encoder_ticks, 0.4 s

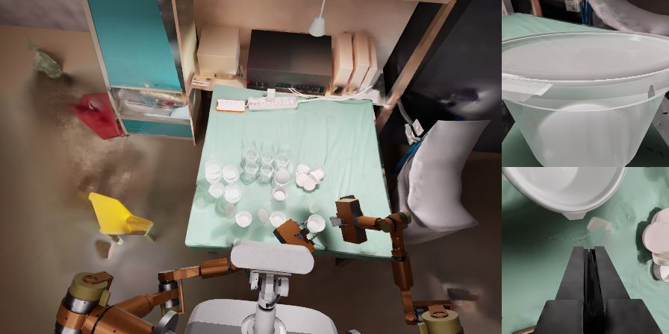R joints 155 -64 -86 -104 43 95 -88, 446 -272 155, 30 40 -86, 84 31 44, 0. L joints 17 101 -30 -62 -126 -29 108, 417 -199 111, 67 -70 -24, -73 -68 -5, 58. Camera 26 39 1441, 43 3 -90, 10 -100 2
3807,1317,1071,868,2534,3130,1044,0,2243,3197,1703,1341,610,1712,3281,58

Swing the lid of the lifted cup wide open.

3795,1312,1064,888,2529,3101,1035,0,2240,3196,1704,1338,604,1713,3285,51
